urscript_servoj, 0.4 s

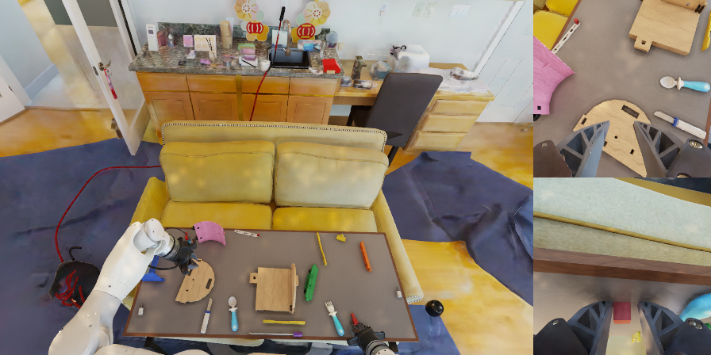R joints -71 8 -2 -121 -111 20 20, 276 -333 218, 68 15 -72, -21 98 0, 22. L joints 15 -9 -15 -92 -27 29 -75, 415 326 407, 15 -39 -91, -93 -37 0, 25. Camera -59 54 1451, 67 1 -74, 5 -100 3
servoj([-1.2365, 0.1318, -0.0344, -2.1124, -1.9334, 0.3532, 0.3564]) # right
rq_move(186) # right
servoj([0.2581, -0.1598, -0.2590, -1.6106, -0.4697, 0.5142, -1.3014]) # left
rq_move(175) # left

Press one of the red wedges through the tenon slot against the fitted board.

servoj([-1.2317, 0.1562, -0.0290, -2.1346, -1.9342, 0.3548, 0.3530]) # right
rq_move(255) # right
servoj([0.2558, -0.1585, -0.2609, -1.6089, -0.4695, 0.5127, -1.3026]) # left
rq_move(174) # left
